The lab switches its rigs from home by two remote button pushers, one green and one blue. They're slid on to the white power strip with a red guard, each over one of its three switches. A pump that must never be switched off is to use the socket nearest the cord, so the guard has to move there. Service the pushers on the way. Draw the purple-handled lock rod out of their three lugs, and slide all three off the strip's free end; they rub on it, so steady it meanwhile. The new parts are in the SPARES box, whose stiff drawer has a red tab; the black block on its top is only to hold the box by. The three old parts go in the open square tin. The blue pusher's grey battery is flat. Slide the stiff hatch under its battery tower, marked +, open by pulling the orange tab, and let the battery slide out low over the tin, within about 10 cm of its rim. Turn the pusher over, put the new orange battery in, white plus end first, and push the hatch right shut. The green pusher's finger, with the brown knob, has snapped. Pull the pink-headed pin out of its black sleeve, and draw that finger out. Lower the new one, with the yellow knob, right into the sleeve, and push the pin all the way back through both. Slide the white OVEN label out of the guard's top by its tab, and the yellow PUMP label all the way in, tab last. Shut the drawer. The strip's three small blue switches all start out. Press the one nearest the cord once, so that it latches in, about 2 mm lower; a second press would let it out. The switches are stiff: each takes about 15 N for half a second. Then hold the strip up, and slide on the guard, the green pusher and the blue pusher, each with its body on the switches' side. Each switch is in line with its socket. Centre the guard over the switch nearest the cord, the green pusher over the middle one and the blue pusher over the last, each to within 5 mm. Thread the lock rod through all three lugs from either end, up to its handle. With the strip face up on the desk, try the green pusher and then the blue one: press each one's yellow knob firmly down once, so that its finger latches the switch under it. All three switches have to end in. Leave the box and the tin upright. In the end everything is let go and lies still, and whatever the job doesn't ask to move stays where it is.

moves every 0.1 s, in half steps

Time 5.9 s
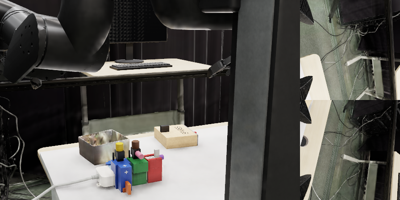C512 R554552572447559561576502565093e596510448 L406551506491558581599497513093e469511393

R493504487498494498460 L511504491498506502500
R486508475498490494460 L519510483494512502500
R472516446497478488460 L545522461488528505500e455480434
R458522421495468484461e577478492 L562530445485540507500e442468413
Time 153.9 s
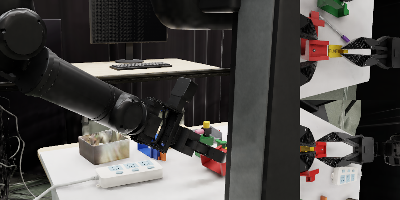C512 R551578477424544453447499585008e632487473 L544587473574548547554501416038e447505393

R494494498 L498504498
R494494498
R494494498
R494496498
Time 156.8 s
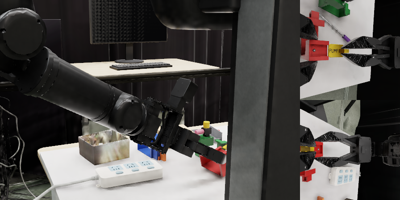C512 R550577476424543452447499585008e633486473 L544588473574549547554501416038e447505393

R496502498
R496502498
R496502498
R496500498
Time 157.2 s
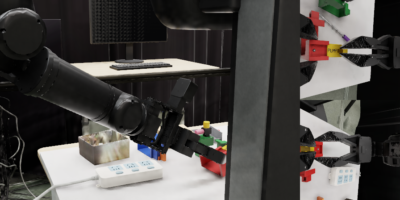C512 R549577476423544453447498585008e633487472 L544588473574549547554501416038e447505393

hold
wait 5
R498502498
R496502498
R494502498
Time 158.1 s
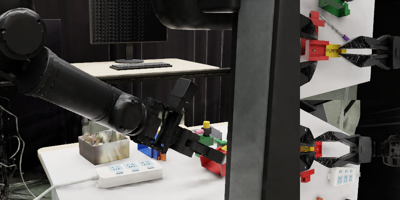C512 R549577476424543452447499585008e632487472 L544588473574549547554501416038e447505393

R492502495
R488502493
R487504491
R485504491
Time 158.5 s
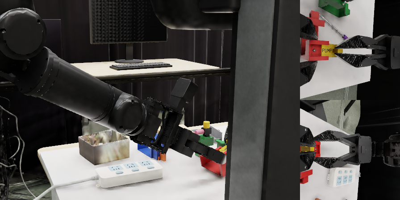C512 R547578475424544453447498585008e632487472 L544588473574549547554501416038e447505393

R485504489
R483504489
R483504489
R485504491
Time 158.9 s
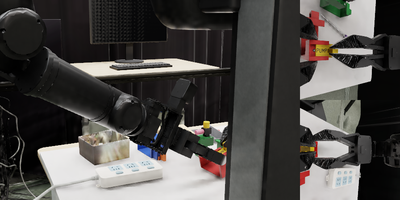C512 R544579473424544453447499585008e631488471 L544588472573549547554501416038e447504393

R485502491 L502496502
R487500491 L502496502
R492500495
R494500498
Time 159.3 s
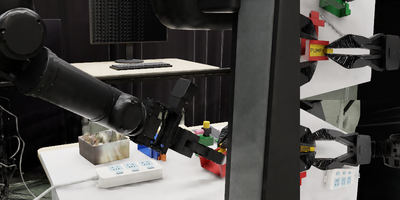C512 R542580471424544453447499585008e631489471 L544588472573549547554501416038e447504393

R496500498
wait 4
R498498500498500502520
R498498500498500502520
R500500500500500500516
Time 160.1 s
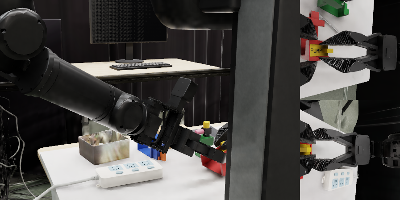C512 R541579470423542452447499585020e630490470 L544587473574548547554501416038e447505393

R506502504502500498506 L496504498
R506500504 L496504498
R506500504 L496504500
R506502504 L496504500
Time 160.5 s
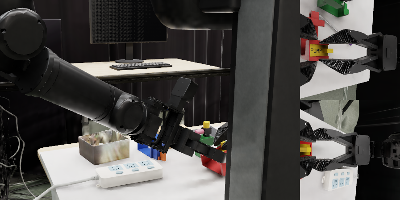C512 R541579470423543452447498584025e630489471 L544587473574548547554501416038e447505393

R506502504 L496504498
R506502506 L496504498
R506502506 L496504498
R511498509 L496504498
R515494511 L496504500
R530488524
R540482531
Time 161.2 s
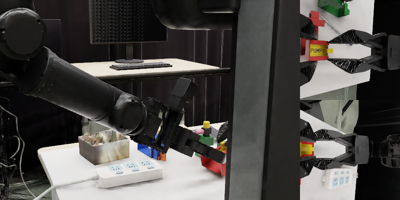C512 R544577473423542452446498584025e632488472 L544587473574548547554501416038e447504393

R544488551503504492507
R541494565505504488507 L498502500500500504490
R530500582507506486505 L498504500495500510490
R519508596507508483500 L500500500493500512490
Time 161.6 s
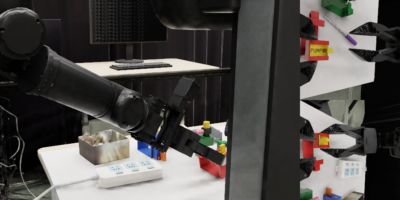C512 R551578486425550456450501587031e634484475 L544589472571553546554501416038e446504393

R514510603509508481500 L502496500489500517490
R512510605509508481500 L500498500486500523490
R510510605509508481500 L504494504489500517490
R510510605509508481500 L506496504493500514490
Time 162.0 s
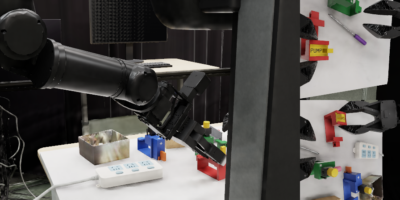C512 R553581503430561462455503589031e633482480 L543590472563566540554500416038e446505394

R512510605509508481500 L504500504495500508490
R512512605511508481500 L506500502
R512512607511510483500
R512510607509510483500e468512524
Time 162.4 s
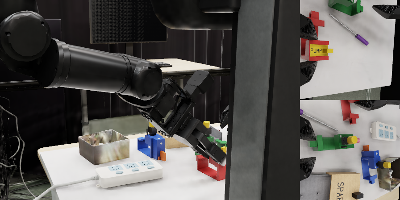C512 R556585525439574472461503592031e628483487 L543590472561569539554500416038e448505396

R512510607509510481500 L502500500500500502523
R508508607511512483500 L502500500500500502523
R510508603511510483500 L500498502502500500520
R511508595509510483500 L498500502502500500509
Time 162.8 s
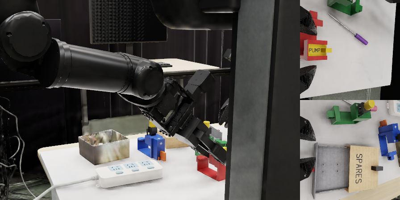C512 R558588545448583481468502595031e620485492 L544590472561569539554501416058e447505396

R508504577507508488500 L490494495
R508502559505506490500 L483486491
R509502535502504494500 L471474492
R505498516 L462466495
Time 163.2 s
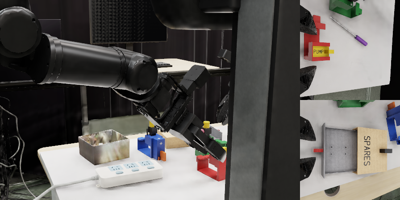C512 R558589554452586485471500596031e614486497 L541587471561569539553501415059e444504394

R508500507 L454462525
R506498504 L450464550498500502500
R504496504 L441464592
R506498502 L439468616502498502500e496502548
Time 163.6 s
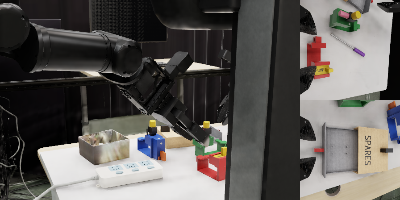C512 R558589554452586485471500596031e614486497 L530579482561570537553499415059e439501399

R506498502 L438470628502496504483e506504559
R506498504 L440472628500496504483
R506498504 L440474628502496502486
R506498502 L438476630502496502495
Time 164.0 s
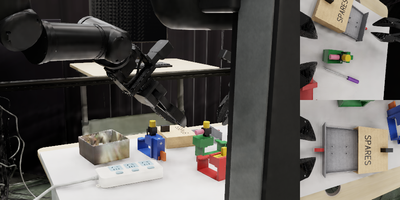C512 R558589555452586485471500596031e614486497 L519574506559571538554499416043e440501413

R504496502 L438484626500498504500
R506496502 L438488630
R508498503 L445506616500496504500e528490576
R508498503 L450522601e537492571
